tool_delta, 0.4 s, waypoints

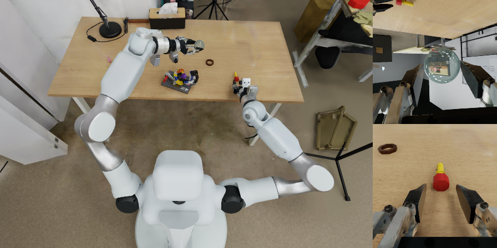R 294 852 732, -3 39 92, 100 0 4, 43. L 63 643 768, 79 39 47, -52 3 85, 50. Camera 877, 1 88 48, 100 -1 0

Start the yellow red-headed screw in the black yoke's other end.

R499501528499501501499 L500500500500500500487
